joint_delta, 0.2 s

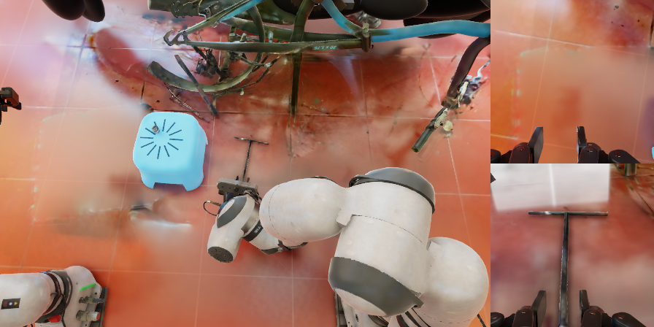R joints 51 30 12 -129 -91 128 150, 370 -65 32, 76 -14 -64, -18 -98 1, 35. L joints 3 -19 9 -136 2 129 2, 489 578 333, 21 3 -98, 13 -99 0, 36. Camera 85 -87 1034, 33 1 -94, 2 -100 -1

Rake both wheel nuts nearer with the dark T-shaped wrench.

R499512497508488503504495 L500500500500500500500499
